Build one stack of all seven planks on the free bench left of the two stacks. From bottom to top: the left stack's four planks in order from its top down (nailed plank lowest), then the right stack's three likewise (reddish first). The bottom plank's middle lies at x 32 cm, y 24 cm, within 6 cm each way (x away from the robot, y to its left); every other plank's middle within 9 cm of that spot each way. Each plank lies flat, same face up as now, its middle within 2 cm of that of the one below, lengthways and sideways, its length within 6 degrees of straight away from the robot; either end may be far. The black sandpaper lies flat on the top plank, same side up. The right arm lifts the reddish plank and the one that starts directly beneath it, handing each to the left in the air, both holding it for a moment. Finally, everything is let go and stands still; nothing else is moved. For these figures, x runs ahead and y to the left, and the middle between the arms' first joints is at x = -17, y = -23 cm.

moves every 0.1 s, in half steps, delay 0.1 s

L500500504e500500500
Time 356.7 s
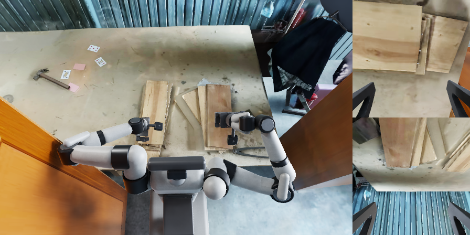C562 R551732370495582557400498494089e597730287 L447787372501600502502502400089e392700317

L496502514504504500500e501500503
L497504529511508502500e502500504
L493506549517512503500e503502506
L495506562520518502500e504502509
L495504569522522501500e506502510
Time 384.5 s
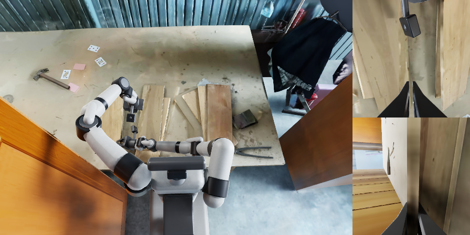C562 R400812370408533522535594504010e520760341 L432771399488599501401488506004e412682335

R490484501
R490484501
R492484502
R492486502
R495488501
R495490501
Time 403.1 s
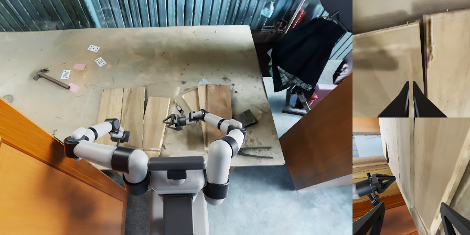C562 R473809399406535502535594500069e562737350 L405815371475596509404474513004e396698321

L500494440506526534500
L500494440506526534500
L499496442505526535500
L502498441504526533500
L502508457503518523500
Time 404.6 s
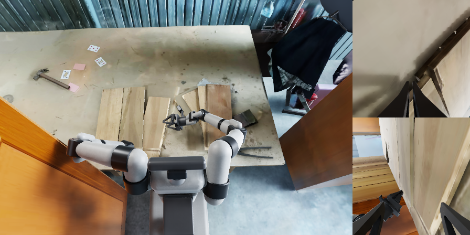C562 R473809399406535502535594500069e562737350 L406823357447580527428440535004e397704323

L516500512
L519502511
L519502511
L519500511
L519500511
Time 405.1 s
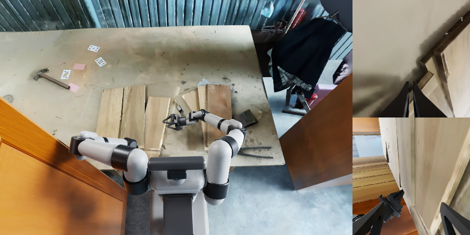C562 R473809399406535502535594500069e562737350 L410823360447580527428441535005e398705326

L519502511
L517502510
L519502511
L518500513
L518500513
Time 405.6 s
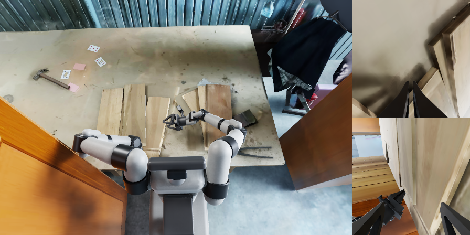C562 R473809399406535502535594500069e562737350 L416823363447581527428441536005e400707329

L516500512
L513502510
L511502509
L505498496
L499494486
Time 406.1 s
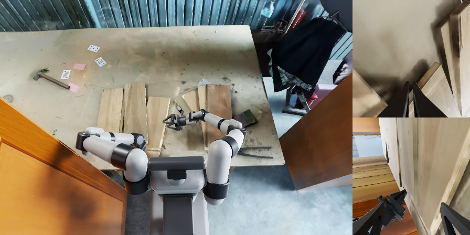C562 R473809399406535502535594500069e562737350 L420823366447580528428440535005e401708331

L496478479
L497464473
L491454488499496497500
L486452501499494495500
L476468518496482484500
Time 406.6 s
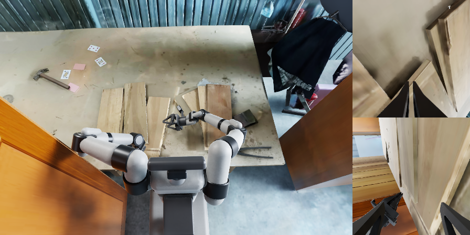C562 R473809399406535502535594500069e562737350 L419815364449581527426442535005e400703328

L475484536494474474500
L465492549495470469500
L459498543493470468500
L463502541492470466500
L465502540490468465500
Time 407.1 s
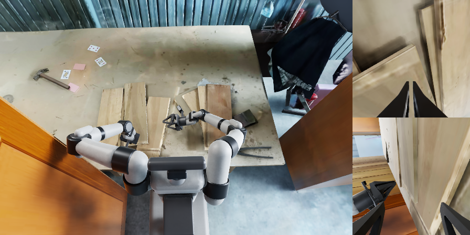C562 R473809399406535502535594500069e562737350 L414812378470594515407468517005e398699326

L468506535489468466500
L469508538490470465500
L477508540491472463500
L477508540490470465500
L484518528491476472500
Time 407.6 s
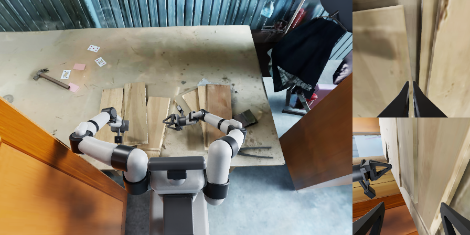C562 R473809399406535502535594500069e562737350 L405812390499600504400500492005e399704330

L493526521494482478500
L501534503495492488500
L501536494
L502522492
L499510497
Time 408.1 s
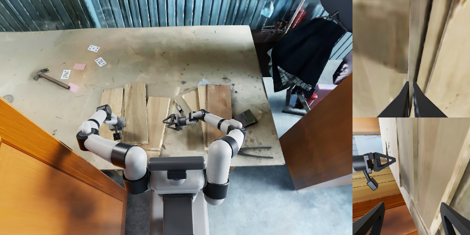C562 R473809399406535502535594500069e562737350 L405817393509600502402509484005e402711335

hold
L496500500
hold
hold
hold
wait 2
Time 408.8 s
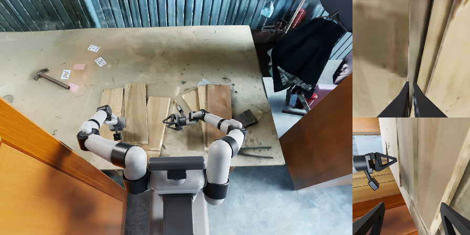C562 R473809399406535502535594500069e562737350 L404818393509600502402509484005e402712335

hold
R501500505 L497506501498502499500
R501500510 L496510502498506499500
R502500517 L496516502499508502500
R497496521501498503500 L499520502500510500500
R497496521 L503520502
R497496521499498502500 L507518500
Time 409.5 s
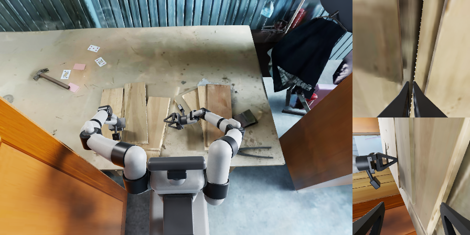C562 R475810401406535501535594499069e560737351 L403821394509600502401509490005e403714337

R497496517 L516512500498498499500
R497494517 L521508503500496500500
R494492510 L525504505500494500500
R495492509 L530504504500494500500
R495492504 L537504503499494497500
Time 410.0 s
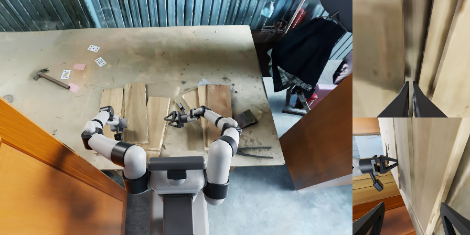C562 R475811404406534500534594498069e556737353 L405823395507600502401507485005e404716337

R497492505 L540504502499494497500
R497494505 L540502502501494498500
R497492505 L545500503501494498500
R498494503 L543498502499492497500
R499496502 L537498503499492497500
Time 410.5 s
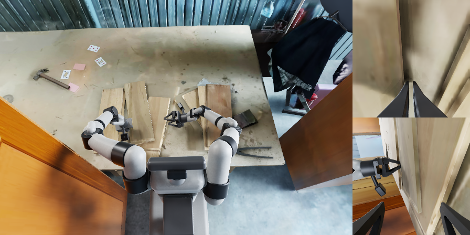C562 R475810404406534500534594498069e556737353 L413824395508600502402508479005e404716337

L539498504501492498500
L542496503500492500500
L543496502498492499500
L537494503501492498500
L533494503501494498500
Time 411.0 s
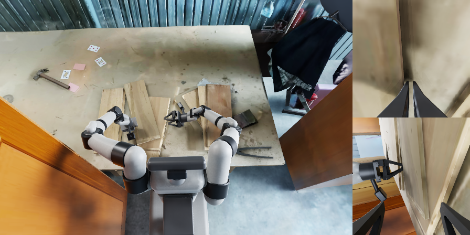C562 R475810405406534500534594499069e556737353 L421824396507600503405508471005e404715337

L530494501
L516496500
L514496499
L513496501
L512498500
